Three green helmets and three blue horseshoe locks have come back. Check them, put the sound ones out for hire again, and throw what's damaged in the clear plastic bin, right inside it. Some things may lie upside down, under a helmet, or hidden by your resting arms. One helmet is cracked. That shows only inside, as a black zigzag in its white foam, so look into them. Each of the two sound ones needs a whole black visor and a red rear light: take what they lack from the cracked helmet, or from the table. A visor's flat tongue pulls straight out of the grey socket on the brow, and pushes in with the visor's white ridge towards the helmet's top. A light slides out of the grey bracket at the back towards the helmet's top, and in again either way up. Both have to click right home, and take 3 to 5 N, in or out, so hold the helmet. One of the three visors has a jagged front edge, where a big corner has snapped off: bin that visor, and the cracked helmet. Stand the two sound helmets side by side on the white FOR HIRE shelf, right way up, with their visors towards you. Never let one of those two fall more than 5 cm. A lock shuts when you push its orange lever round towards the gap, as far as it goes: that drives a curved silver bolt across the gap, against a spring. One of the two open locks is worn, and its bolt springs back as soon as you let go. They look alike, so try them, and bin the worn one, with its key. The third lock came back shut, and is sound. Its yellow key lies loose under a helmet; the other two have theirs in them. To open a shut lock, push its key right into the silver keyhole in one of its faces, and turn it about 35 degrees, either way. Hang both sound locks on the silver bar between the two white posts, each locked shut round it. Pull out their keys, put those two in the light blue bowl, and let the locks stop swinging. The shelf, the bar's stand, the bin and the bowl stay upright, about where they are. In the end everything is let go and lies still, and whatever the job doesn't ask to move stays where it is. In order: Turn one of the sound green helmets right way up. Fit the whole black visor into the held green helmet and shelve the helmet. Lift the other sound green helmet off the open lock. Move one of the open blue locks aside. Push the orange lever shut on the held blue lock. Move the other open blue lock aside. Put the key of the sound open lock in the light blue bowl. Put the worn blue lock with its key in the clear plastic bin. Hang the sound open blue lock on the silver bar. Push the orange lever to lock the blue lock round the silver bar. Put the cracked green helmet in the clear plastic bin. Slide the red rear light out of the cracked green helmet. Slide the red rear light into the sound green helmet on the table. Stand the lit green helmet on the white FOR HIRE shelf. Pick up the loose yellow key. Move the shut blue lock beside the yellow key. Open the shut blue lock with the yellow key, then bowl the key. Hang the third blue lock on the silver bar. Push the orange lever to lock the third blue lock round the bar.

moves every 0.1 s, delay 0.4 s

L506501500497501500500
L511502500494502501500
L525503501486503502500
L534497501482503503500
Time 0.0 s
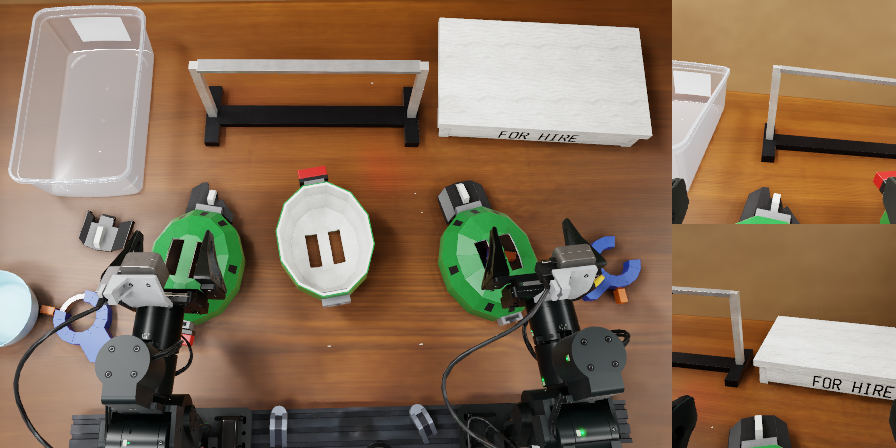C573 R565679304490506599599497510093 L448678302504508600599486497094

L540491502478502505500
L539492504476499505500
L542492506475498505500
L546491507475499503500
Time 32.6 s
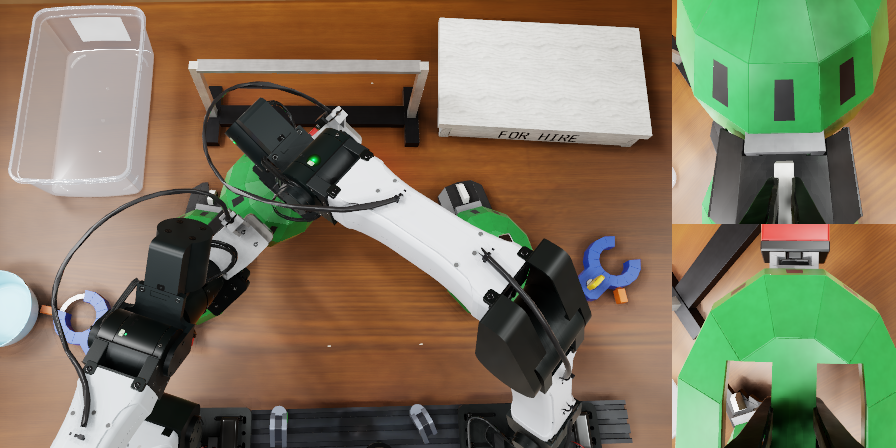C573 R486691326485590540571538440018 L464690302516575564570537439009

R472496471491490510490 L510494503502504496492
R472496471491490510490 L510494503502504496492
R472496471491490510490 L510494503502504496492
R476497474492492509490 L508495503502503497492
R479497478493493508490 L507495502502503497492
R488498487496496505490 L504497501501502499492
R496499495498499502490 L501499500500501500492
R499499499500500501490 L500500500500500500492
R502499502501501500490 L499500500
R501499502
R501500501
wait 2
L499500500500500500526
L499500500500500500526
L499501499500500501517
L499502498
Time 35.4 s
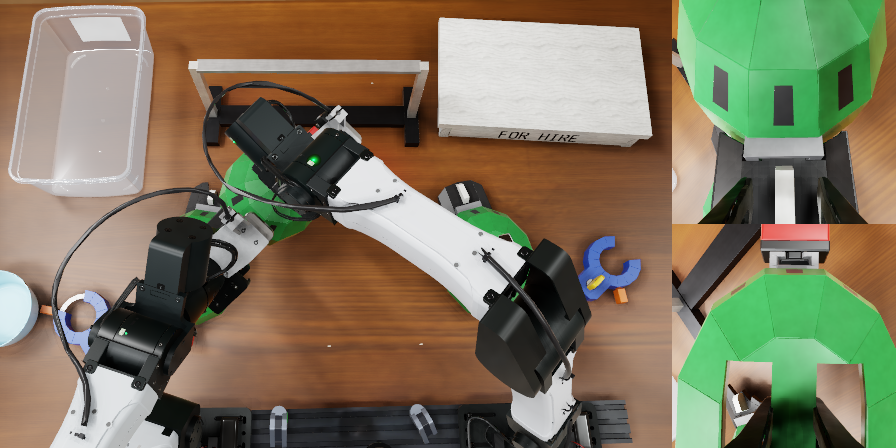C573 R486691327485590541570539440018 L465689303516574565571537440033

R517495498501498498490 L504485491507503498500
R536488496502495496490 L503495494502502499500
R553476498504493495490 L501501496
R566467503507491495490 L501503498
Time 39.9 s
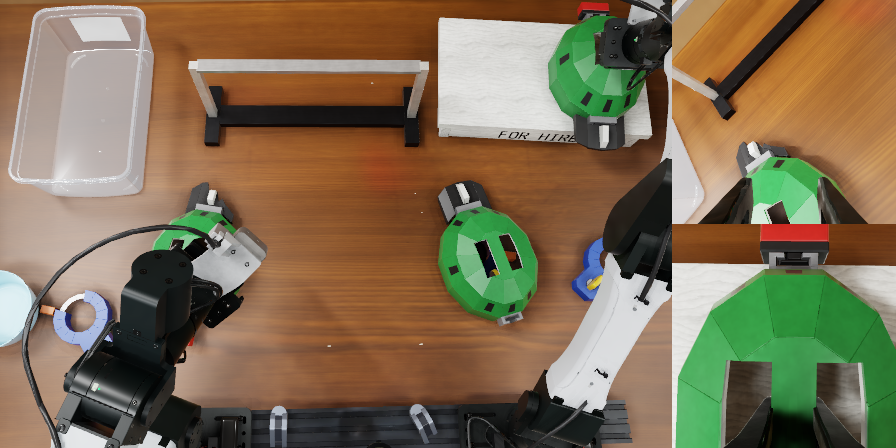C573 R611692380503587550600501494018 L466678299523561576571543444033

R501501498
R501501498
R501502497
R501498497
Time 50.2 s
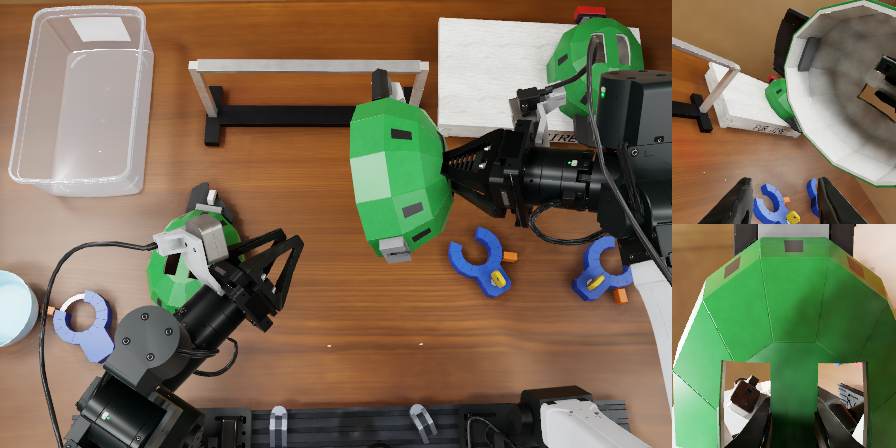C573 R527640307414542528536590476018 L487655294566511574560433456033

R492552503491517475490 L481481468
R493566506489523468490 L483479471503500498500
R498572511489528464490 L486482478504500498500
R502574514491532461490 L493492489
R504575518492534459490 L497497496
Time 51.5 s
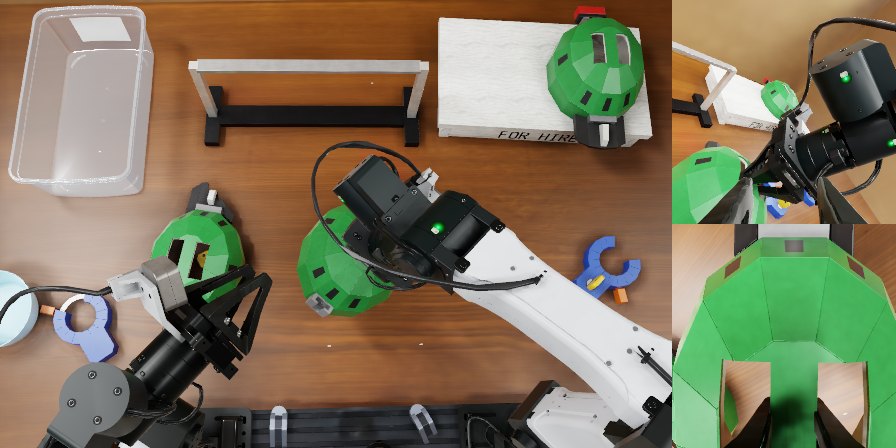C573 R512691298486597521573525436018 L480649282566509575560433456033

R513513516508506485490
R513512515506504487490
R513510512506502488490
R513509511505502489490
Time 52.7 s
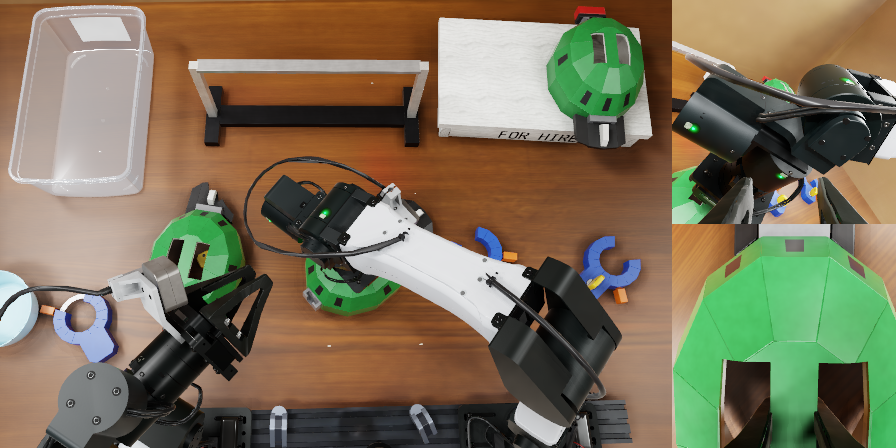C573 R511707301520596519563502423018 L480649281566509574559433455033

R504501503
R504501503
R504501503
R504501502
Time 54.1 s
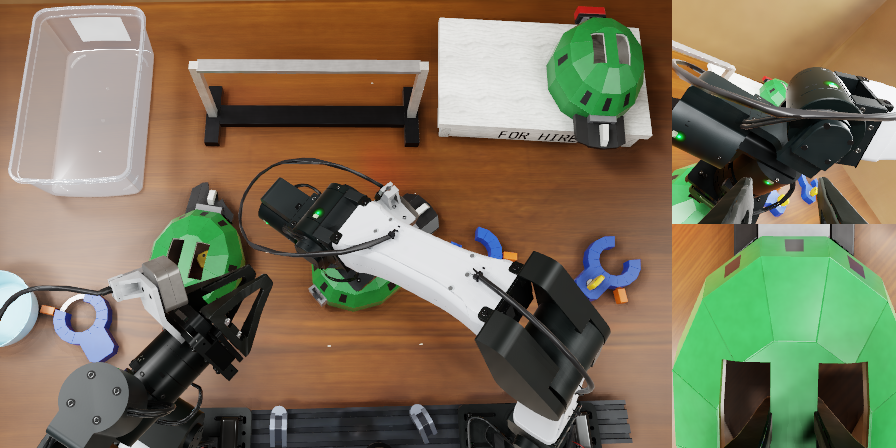C573 R512708303525594521563500423018 L480649281566509574559433455033

R502501500
R502501500
R502501500
R502501500
R502501500
R502501500500500500516
R502501500500500500516
R502501499500500500513
R497497496499500503500
R495496495498500504500
R495496495498500504500
R494493496499500505500
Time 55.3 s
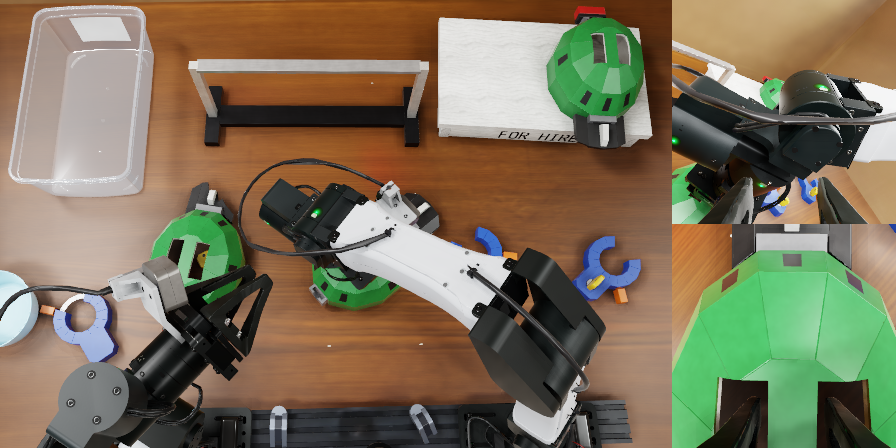C573 R514709304529593523563499422032 L480649281566509574559433455033

R494489496500500506500
R495478497502500508500
R495469498505500510500
R499465498506497512500
R505465498505494513500
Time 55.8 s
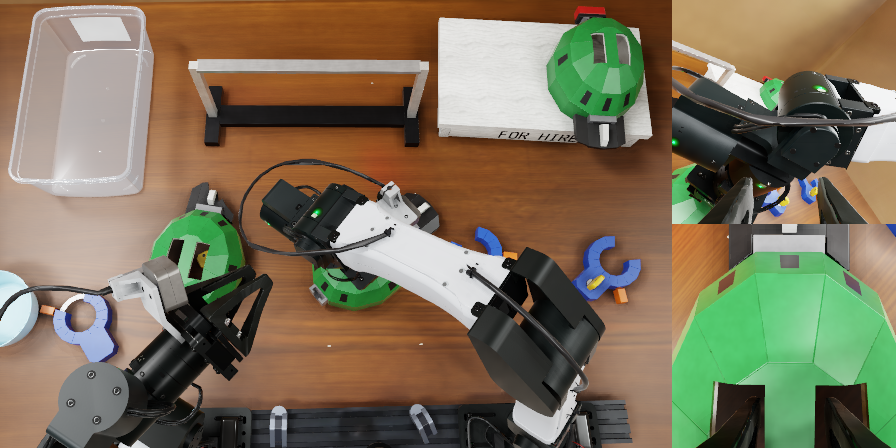C573 R514709304529593522563499422032 L480649281566509574559433455033

R517478496501484512500
R527489496499474512500
R536500493499465508500
R538505491501458507500
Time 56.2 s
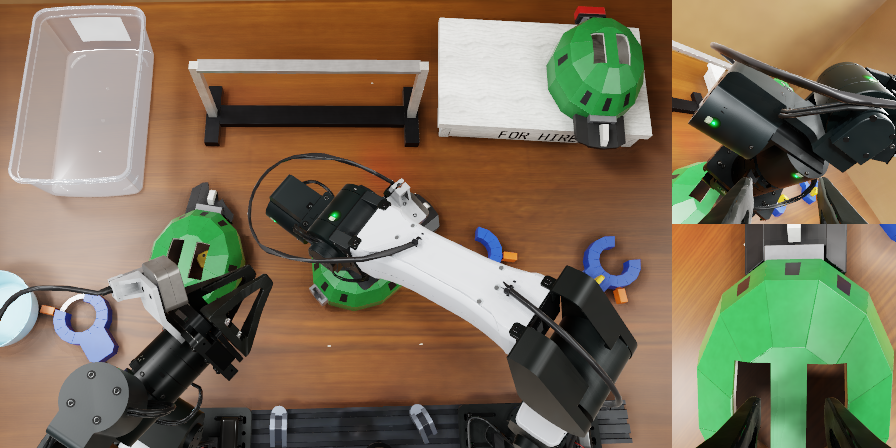C573 R514701303521594527563508423032 L480649281566509574559433455033

R536507490506454504500
R534507489510452502500
R530506490515452498526
R529506492519453495526
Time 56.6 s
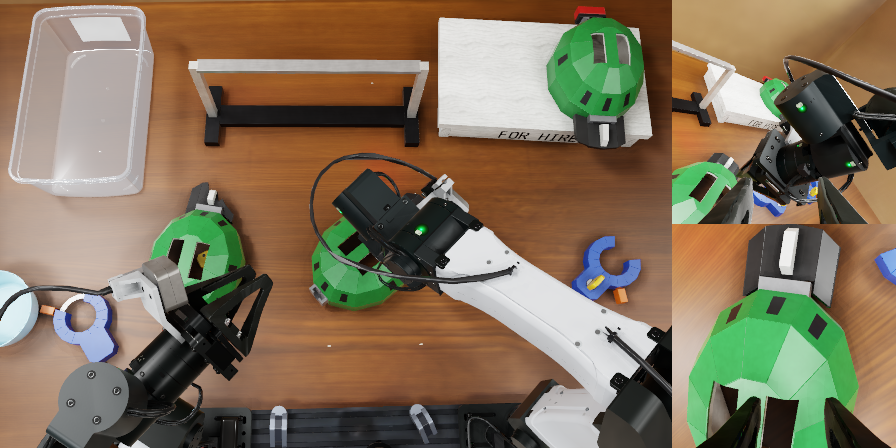C573 R526698303503595532574520436032 L480649281566509574559433455033

R527506493522455492512
R526505493524456489500
R524504493525458485500
R522504494526460483500
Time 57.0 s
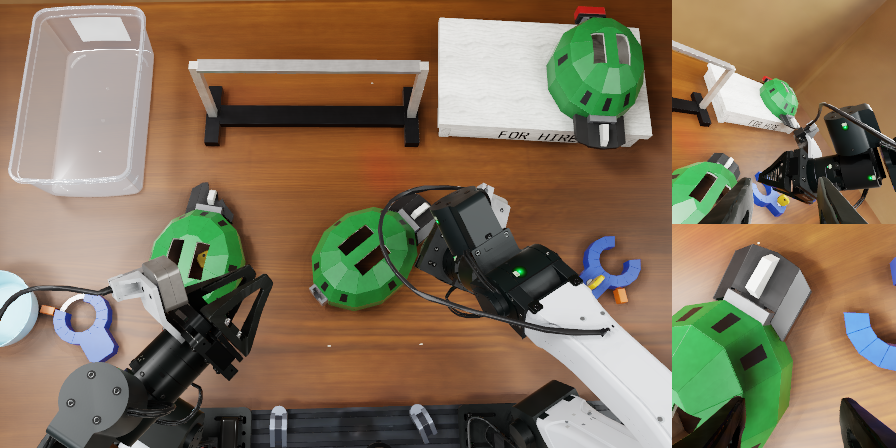C573 R541702301486590542591528470052 L480649281566509574559433455033

R521504495527462480500
R519503495527463478500
R513507496521467480500
R507509497515471483500
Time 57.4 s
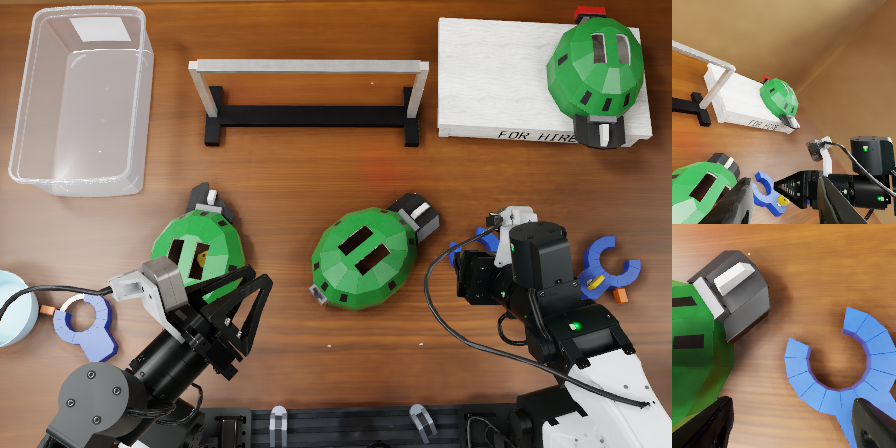C573 R554705299479580557598521507058 L480649281566509574559433455033

R498511497506478489500
R494510498502483494500
R492505500501488498500
R493501500501492500500
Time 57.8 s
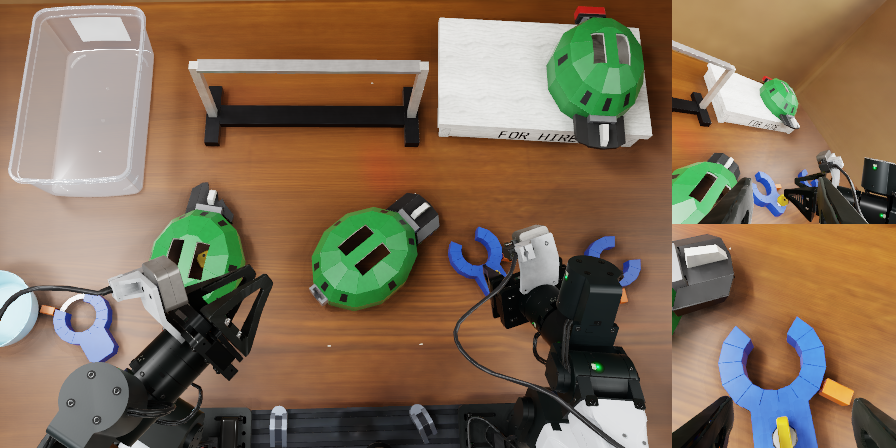C573 R565708298479569569594496533058 L480649281566509574559433455033

R493497501502494500500
R494497501502495501500
R494497501502496501500
R494497501502496501500
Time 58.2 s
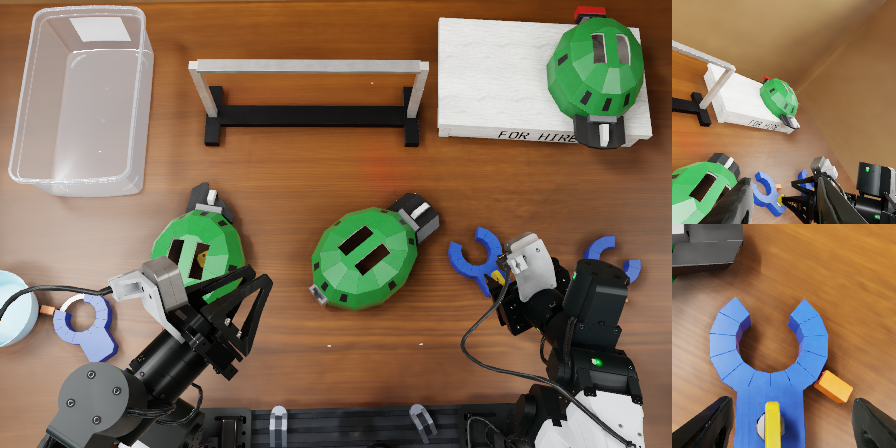C573 R566712297476571566589489544058 L480649281566509574559433455033

R495497501502497501500
R496498501501497501500
R498498501
hold
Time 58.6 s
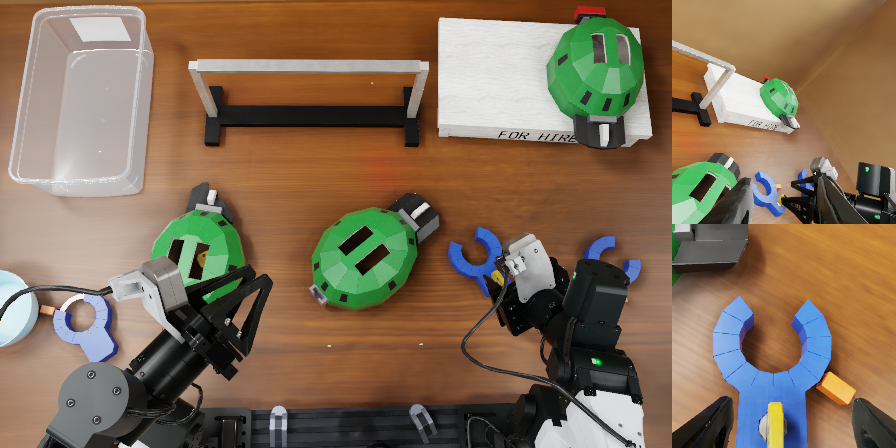C573 R565712297475571566588488546058 L480649281566509574559433455033

hold
hold
hold
hold
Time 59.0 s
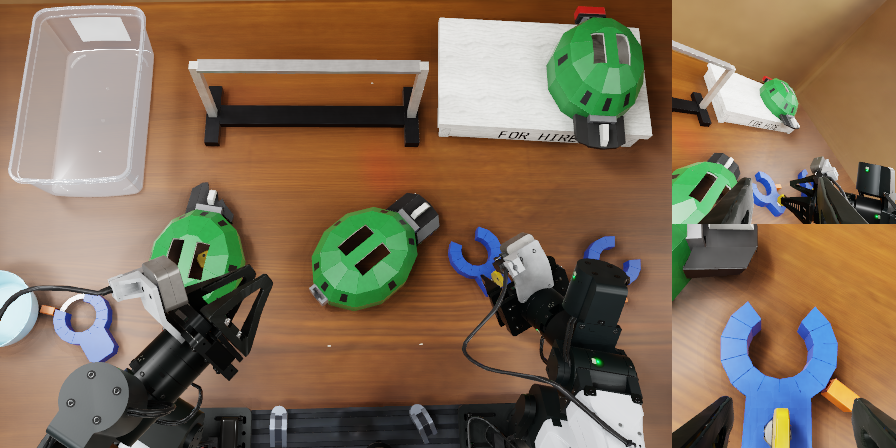C573 R564711297473570566587488548058 L480649281566509574559433455033

R501498501
R501498501
R501498501
R501498501
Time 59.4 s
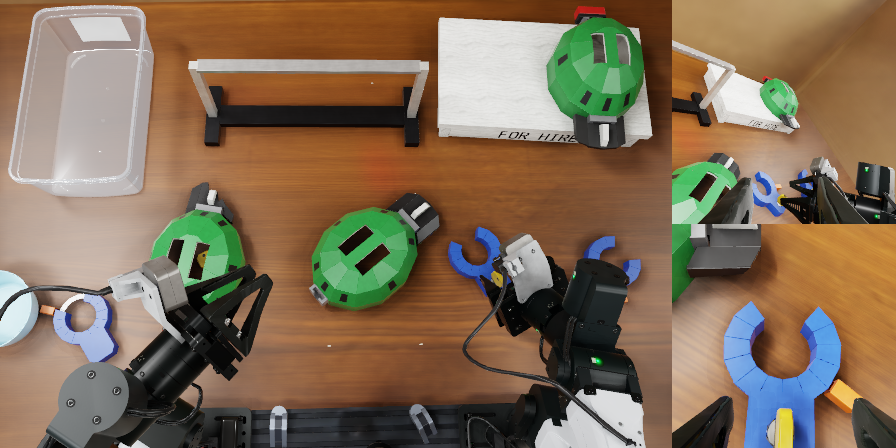C573 R564711297472570566587489549058 L480649281566509574559433455033

R501501501499501500500
R502505500497502500500
R502513498492502500500
R503519497489503500500
R504522496487503500500
R505521496488504499500
R504515498491503499500
R504510500494503499500
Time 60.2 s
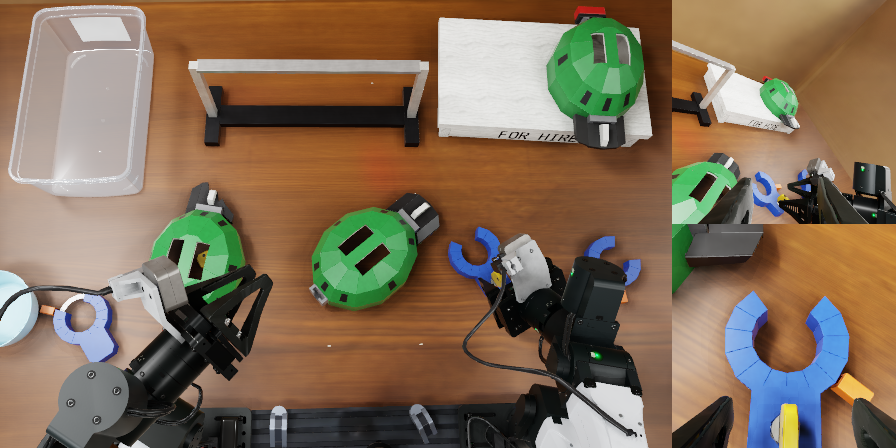C573 R564715296471573562587493549058 L480649281566509574559433455033

R504503502498503499500
R503499503
R503498503
R503498504
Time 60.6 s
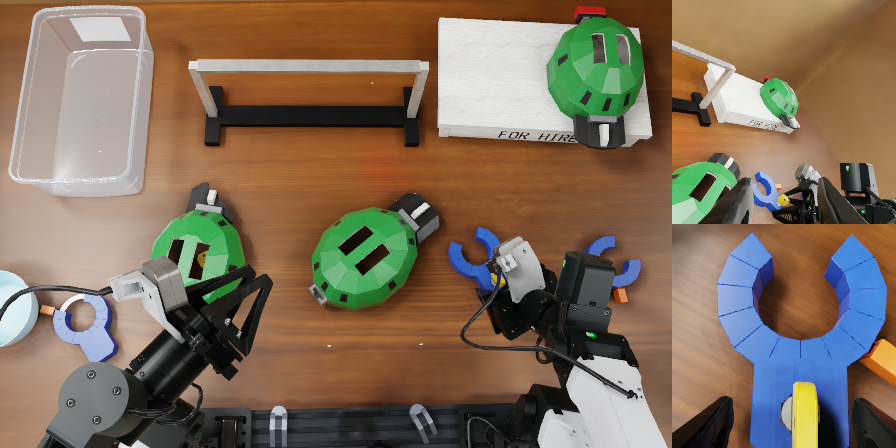C573 R564722294471581552587500549058 L480649281566509574559433455033

R503498503
R502498503
R502498502
R502498502
R501498502
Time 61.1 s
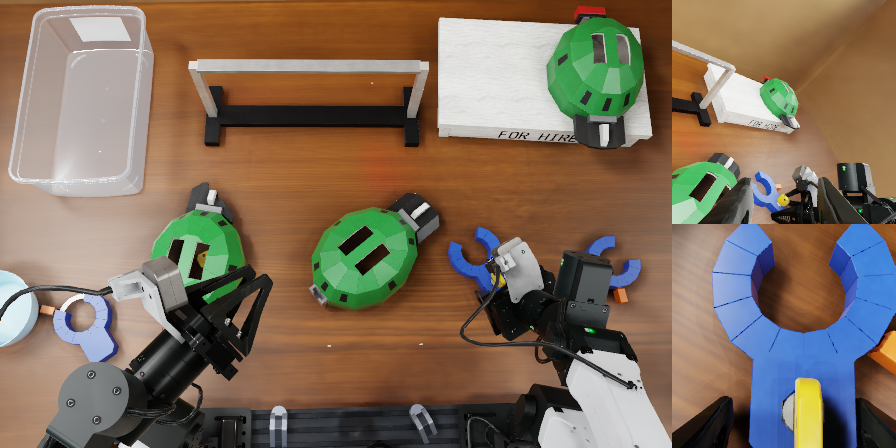C573 R565724293472582549588502548058 L480649281566509574559433455033

R500498502
hold
hold
hold
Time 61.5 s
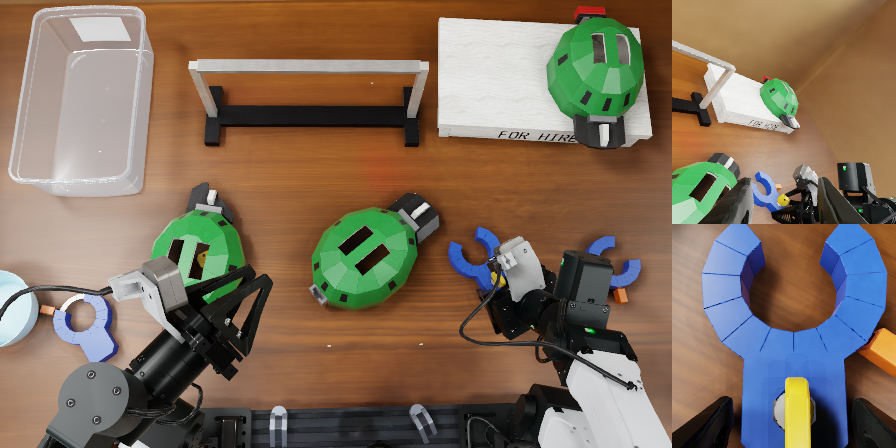C573 R565723293473583550589501546058 L480649281566509574559433455033

hold
R499500500500499500460
R499500500500499500460
R500500499500499500460
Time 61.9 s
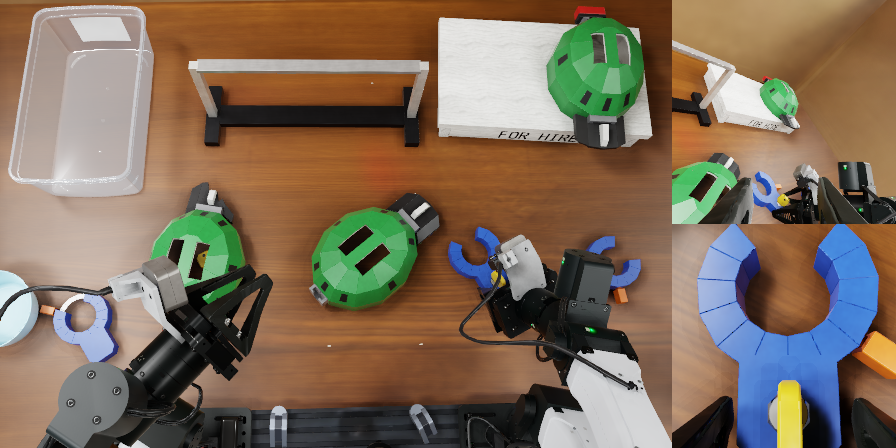C573 R566723294474582550589501546058 L480649281566509574559433455033

R500500499500499500460
R500500500500499500460
hold
hold
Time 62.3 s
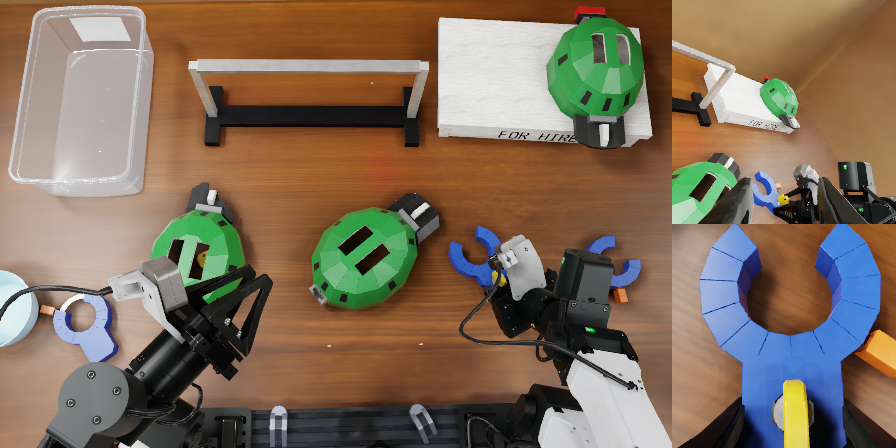C573 R566723294474582550589501546042 L480649281566509574559433455033

hold
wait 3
R499496500502500500490
R499491501504500500490
R498478505507503500490
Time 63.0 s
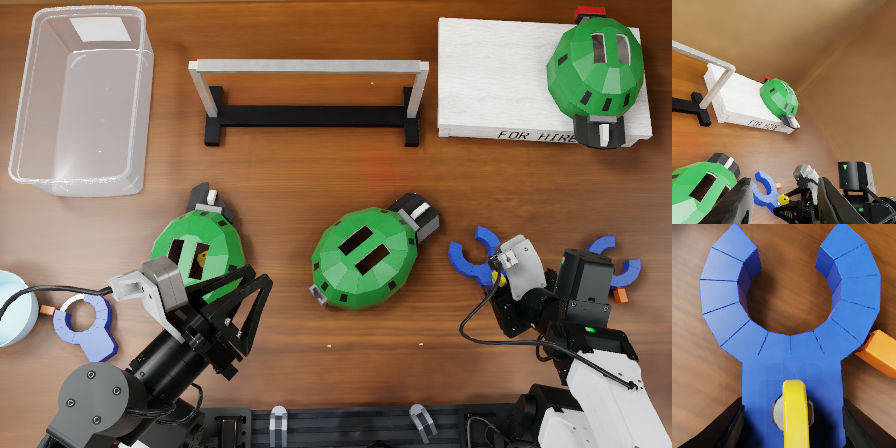C573 R566723294474582550589500546042 L480649281566509574559433455033

R496468510509506501490
R489457517503514506490
R484451521495522511490
R480449523487530516490
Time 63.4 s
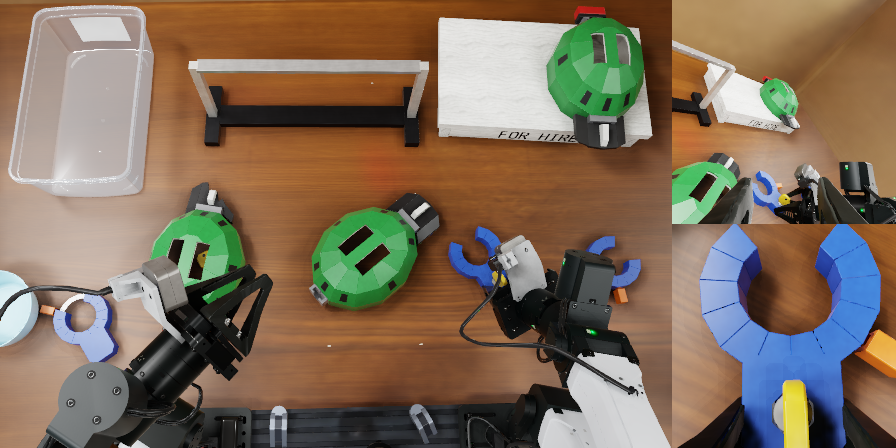C573 R565722294474582551589499546042 L480649281566509574559433455033

R480449524483536518490
R480452524481539519490 L505498507499499499500
R479452524481540519490 L509495514498498498500
R477450525482541519490 L522491529496495494500
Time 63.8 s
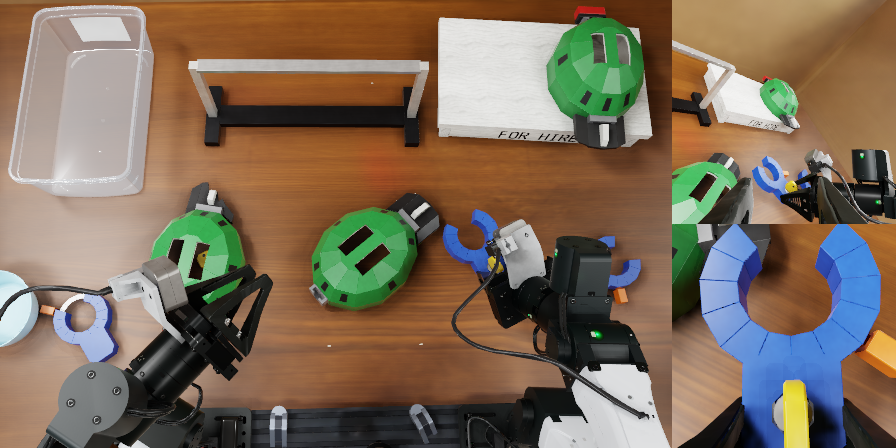C573 R559708297473580553591504541042 L480649281566509574559433455033

R476450524481540520490 L532488540495492491500
R475450524480540520490 L543494544492489488500
R474450524480539520490 L548501544490485487500
R471450523481538521490 L552509534490484485476
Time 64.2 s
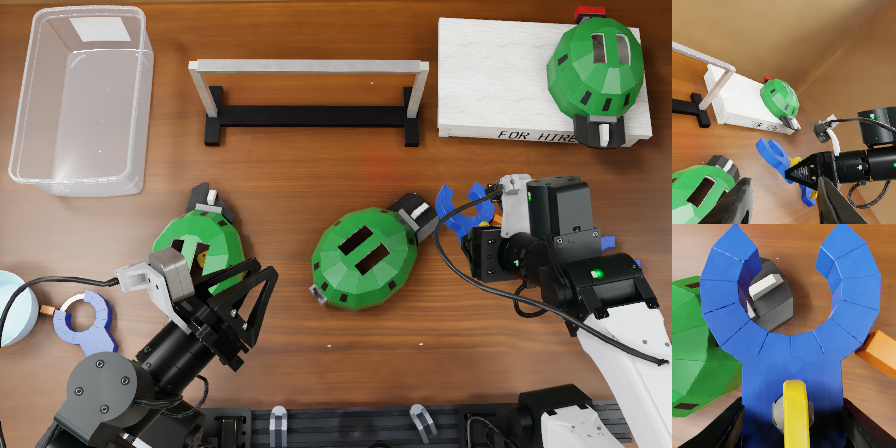C573 R550692303473587541596526509042 L482648285566509574559432456033

R469450521480537521490 L552514526490483484476
R469452519480536521490 L550522515491483484489
R469454519480534521490 L548525507492484484500
R475465514484528517490 L538521508493486487500
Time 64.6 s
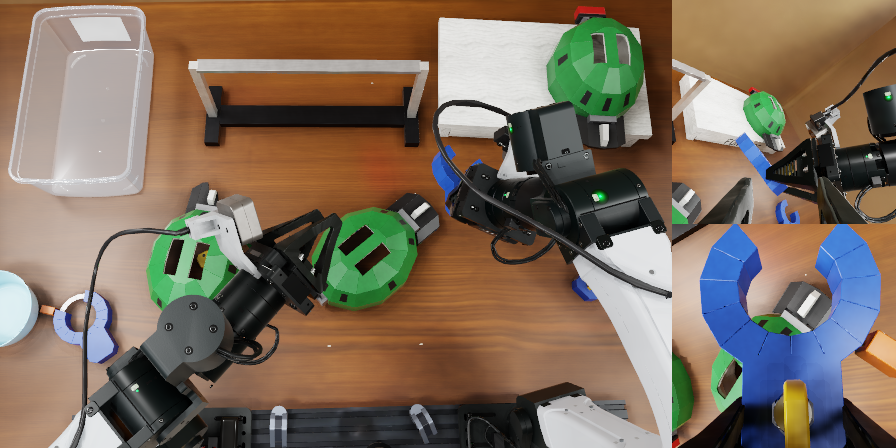C573 R542675311470590531586539468042 L501647298564507577553424462026

R480475511487522514490 L530518512494488490500
R488488504491515508490 L517505515497491491500
R493495502495509505490 L511498513499495493500
R496499499497506502490 L505495506499498495500
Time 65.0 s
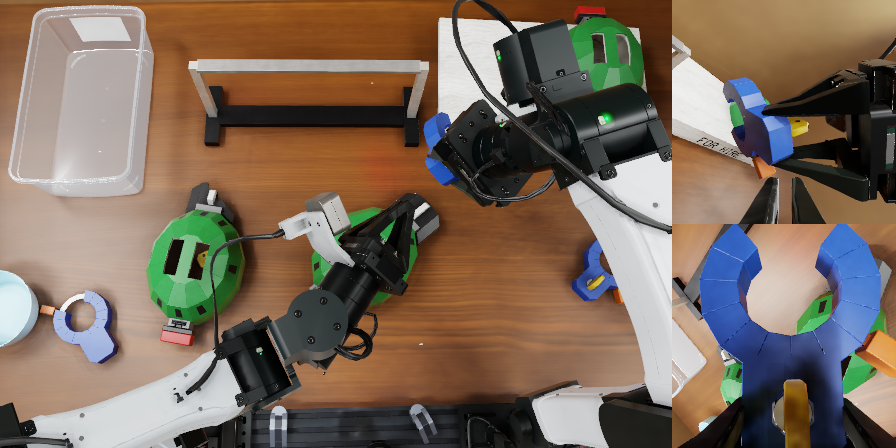C573 R534660317463590525565544438042 L521654302557505582546416473009

R498500499498504501490 L503494502500499496500
R498500500498503501490 L500494500500499497500
L500496500
L500495500
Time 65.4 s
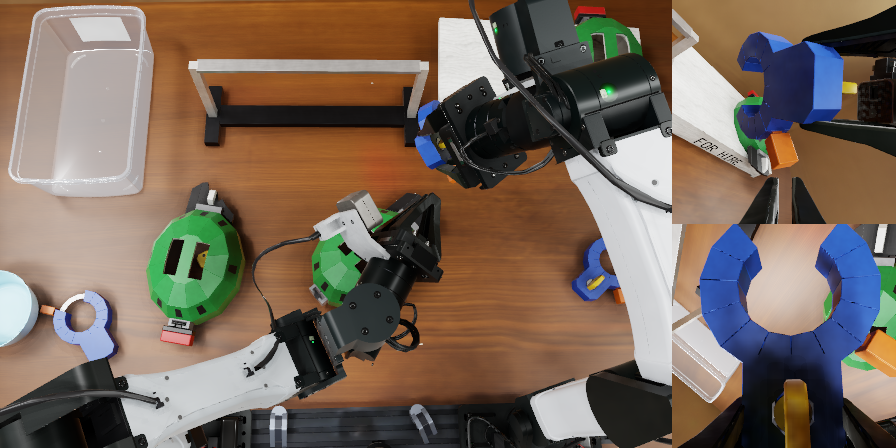C573 R529654320458588523549543424042 L530661307549506587543412481009

L500495500
L500496499
L500498499
hold
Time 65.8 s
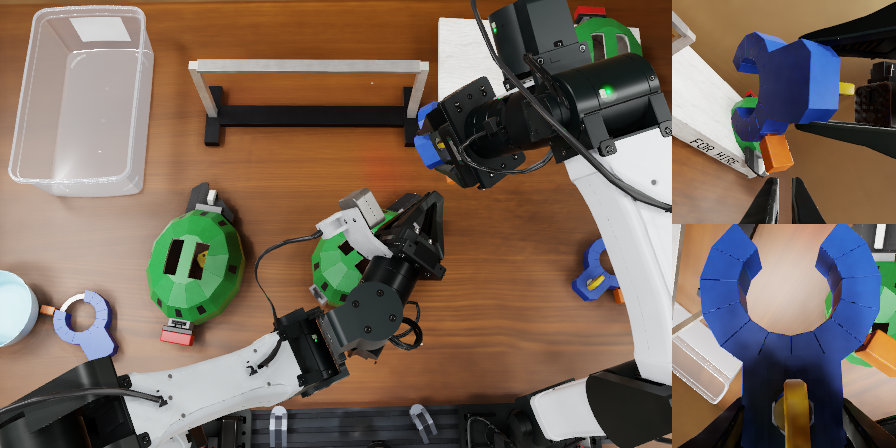C573 R529654320458588523547543423042 L530660307549505587542411482009

hold
hold
L501499502
L502499505
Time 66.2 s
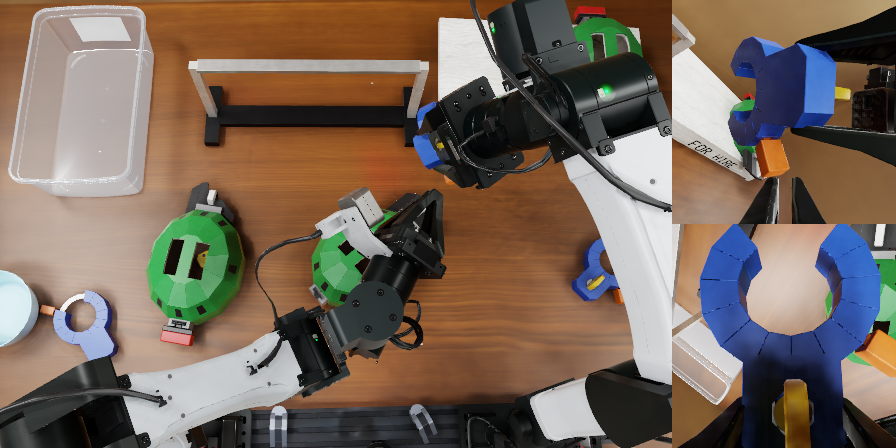C573 R529654320458588523546543422042 L530659307548505587542411482009

L505500511501501499500
L507502517
L508504520501502500500
L510504519501503500500
L510503515501503500500
L507503512500503500500
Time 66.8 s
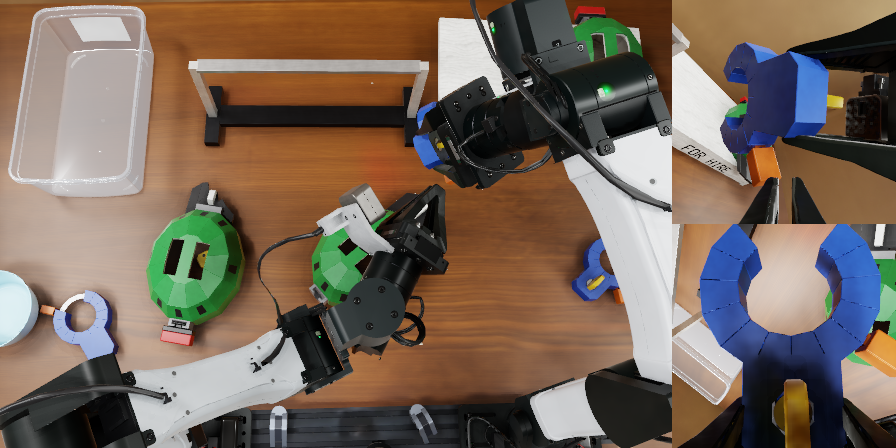C573 R529654320458588523546542422042 L530658309547503588540410482009

L504501507
L502499505
L501499504
L500499504
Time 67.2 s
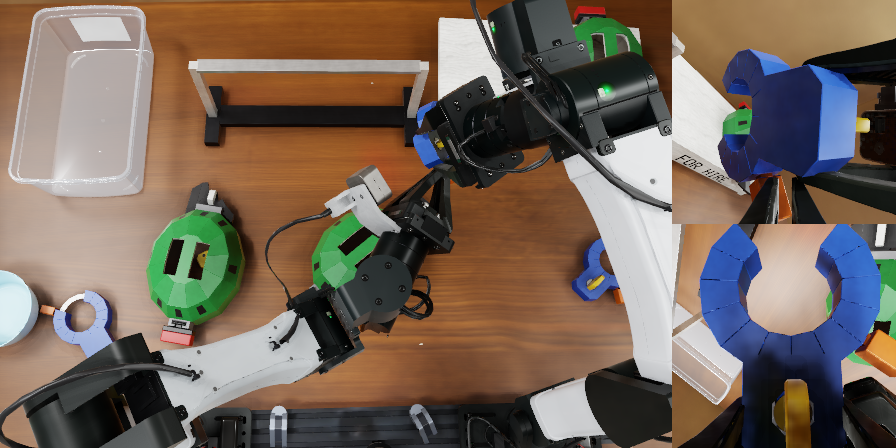C573 R529654320458588523546543422042 L533660315547502588539410482009

L501501504501500500500
L502503503
R499500499 L505508503503499501500
R498500498 L508513502504497502500
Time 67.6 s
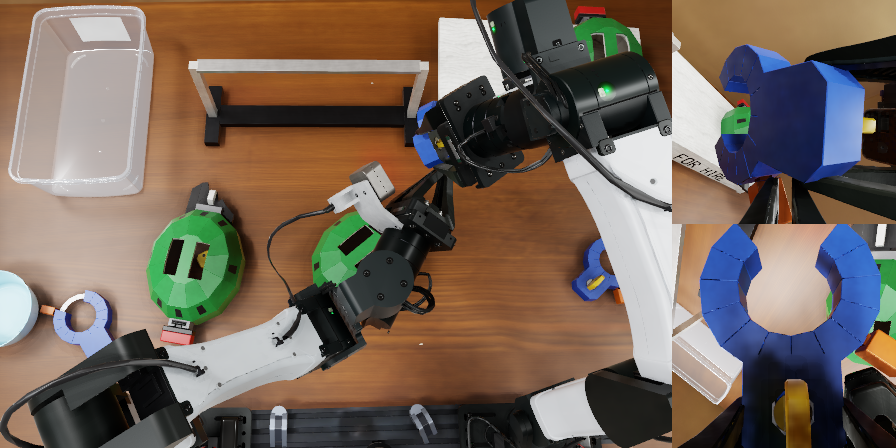C573 R529654320458588523546543422042 L534660316548502587539410481009

R498500497 L510518502504496504500
R498499497 L510522502504495506500
R498500497 L511525502504495507500
R497499497 L511529504504495509500
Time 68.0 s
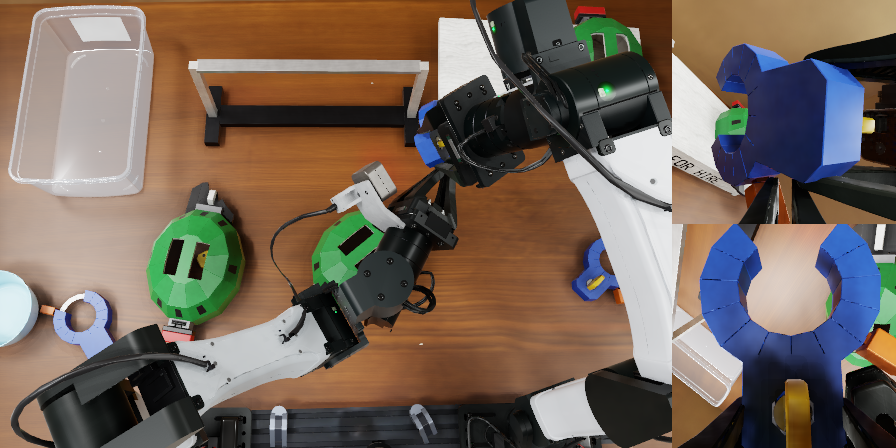C573 R529654320459588524546543422042 L535660316548499587536409479009

R495498495499498504490 L511532507503495510500
R492497494498498505490 L510534509503495511500
R491496492498498506490 L509536511502495512500
R490497490497498506490 L508538513502495513500
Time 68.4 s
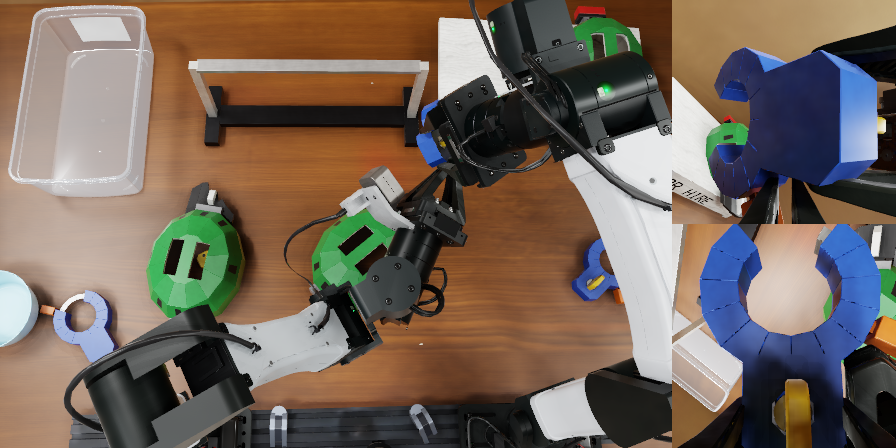C573 R530655321461589524546542422042 L537661318543491590534409475009

R489497488496498507490 L506539516501495513500
R488497486495497507490 L503540519501494513500
R493499488496499504490 L497528520502493510500
R500500494498502501490 L494516519503493507500
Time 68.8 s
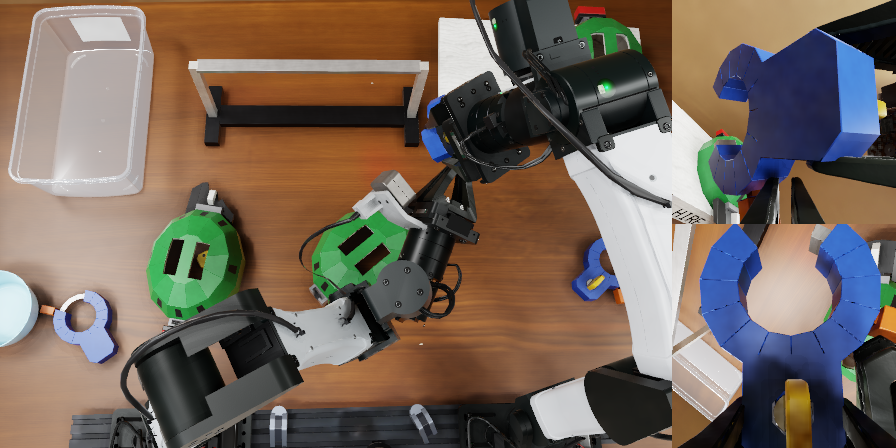C573 R532655322463589527547543422042 L540663320538484591534411470008

R504501496498503499490 L493512516502494506500
R505501495498504499490 L491511515501494506500
R507502497498504497490 L490509513500495505500
R511503499499505496490 L490510511499495505500
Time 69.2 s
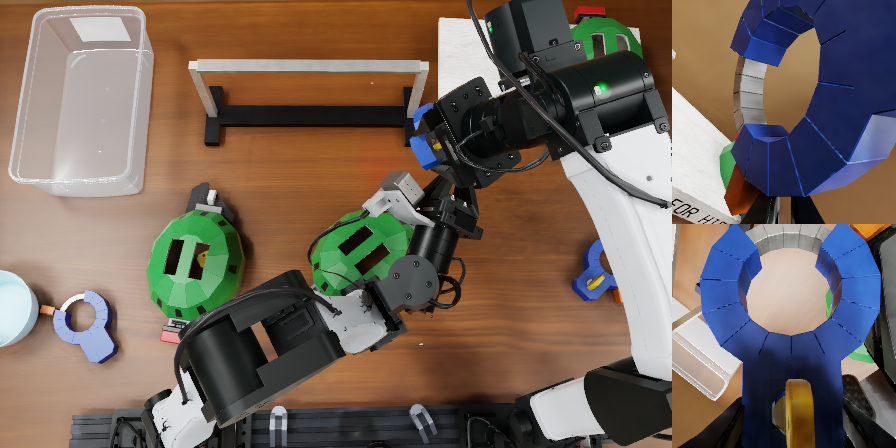C573 R528655319456587521547542422042 L543671324536484592541414469008

R513503502501505495490 L490510510499495504500
R514503503501505494490 L490510510499495504500
R514503502501505494490 L490511509499495504500
R514503503501505494490 L490511509499495504500
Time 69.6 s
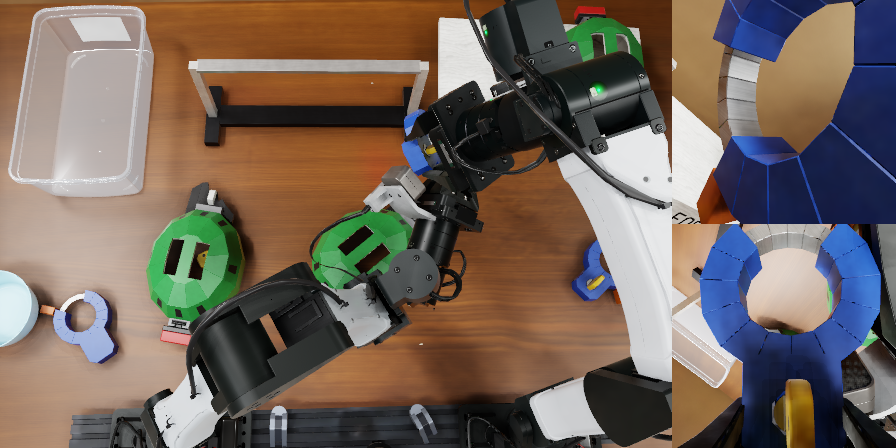C573 R525654317452586518546542422042 L542672327534483592543415468008

R514503503501505494490 L490511509499495504500
R513503503502504494490 L490510508498496504500
R511502502502504494490 L490509507498496503500
R510502502502503495490 L490507507498496502500
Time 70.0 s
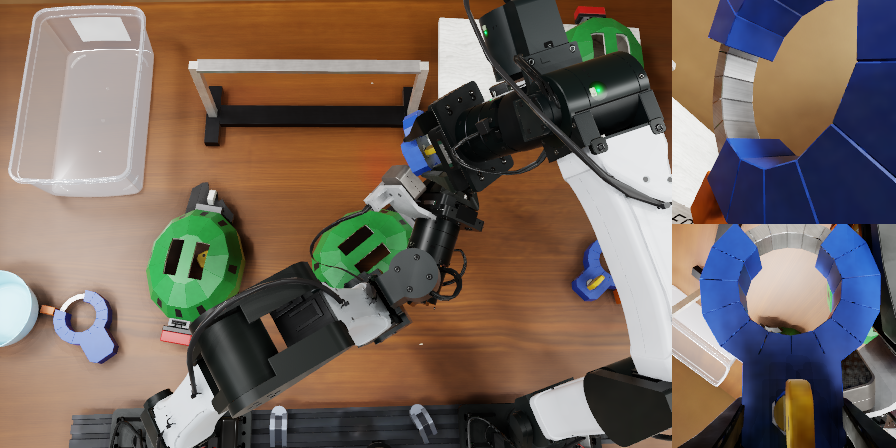C573 R525654317452586518546542421042 L543672327534482592543416468008

R509502503501503495490 L489508507498495502500
R509502503501503496490 L489508507498495501500
R508501503501503496490 L488508507498494501500
R508501503501503496490 L488508507498494501500
